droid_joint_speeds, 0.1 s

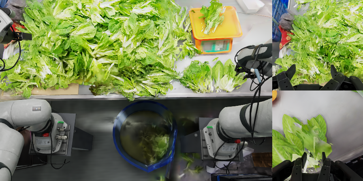R joints -4 -1 -20 -161 1 155 3, 322 -613 63, -7 5 -100, -47 -88 -1, 43. L joints 8 -63 4 -164 -2 127 12, 344 527 379, 45 -1 -89, -2 -100 1, 89. Camera -152 -13 1193, 31 1 -95, 3 -100 0

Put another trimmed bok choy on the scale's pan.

[0.03, 0.36, 0.05, 0.05, 0.40, 0.29, -0.30, 0.51, 0.00, 0.00, 0.00, 0.00, 0.00, 0.00, 0.00, 0.00]
